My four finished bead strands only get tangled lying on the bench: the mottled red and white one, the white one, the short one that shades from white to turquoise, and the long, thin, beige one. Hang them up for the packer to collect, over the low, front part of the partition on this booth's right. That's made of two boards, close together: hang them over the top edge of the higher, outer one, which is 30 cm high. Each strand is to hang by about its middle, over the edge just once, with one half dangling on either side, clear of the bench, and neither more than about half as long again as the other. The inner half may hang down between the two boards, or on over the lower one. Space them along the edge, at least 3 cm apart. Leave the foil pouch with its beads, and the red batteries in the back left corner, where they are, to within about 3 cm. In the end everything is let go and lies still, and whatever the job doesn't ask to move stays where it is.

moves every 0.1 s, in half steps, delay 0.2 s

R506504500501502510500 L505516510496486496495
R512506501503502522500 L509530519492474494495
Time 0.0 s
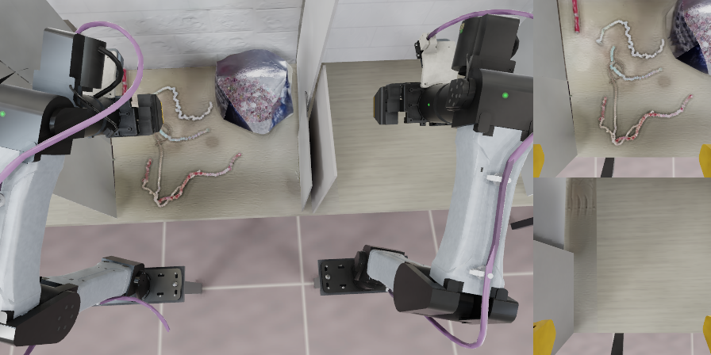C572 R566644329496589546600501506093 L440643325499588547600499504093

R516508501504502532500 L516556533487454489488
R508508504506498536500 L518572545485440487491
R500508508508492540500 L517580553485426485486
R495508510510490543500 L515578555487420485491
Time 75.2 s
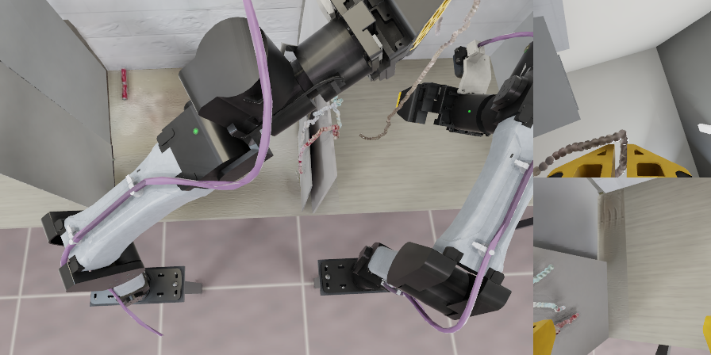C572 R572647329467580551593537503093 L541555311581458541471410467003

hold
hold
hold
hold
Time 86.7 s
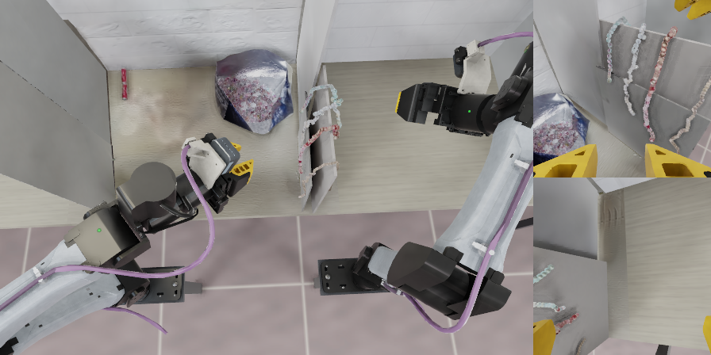C572 R572647329467580551593537503093 L494646307574528561564501423025

hold
hold
hold
hold
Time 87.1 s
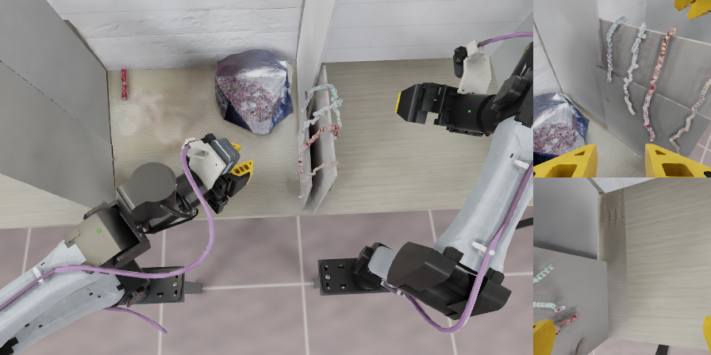C572 R572647329467580551593537503093 L494646307574528561564501423025

hold
hold
hold
hold
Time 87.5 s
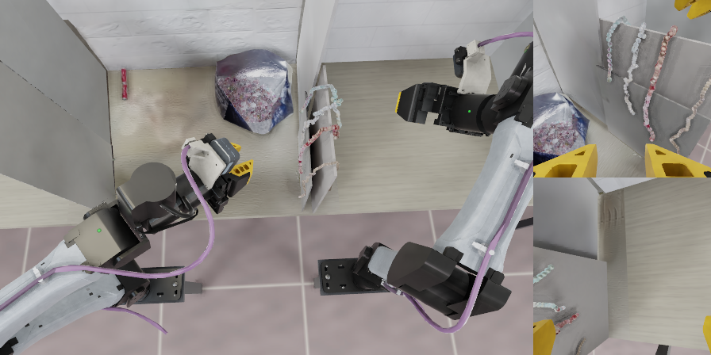C572 R572647329467580551593537503093 L494646307574528561564501423025

hold
hold
hold
hold
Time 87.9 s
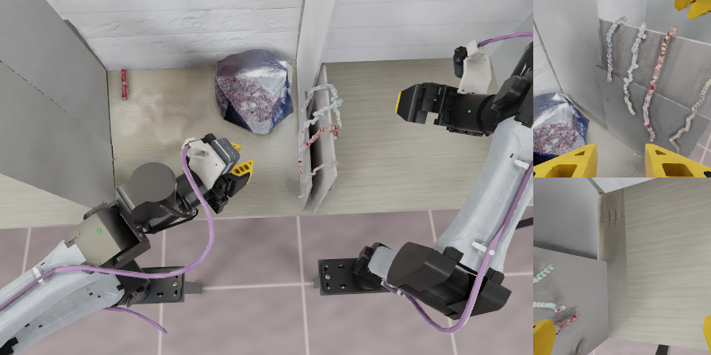C572 R572647329467580551593537503093 L494646307574528561564501423025

done
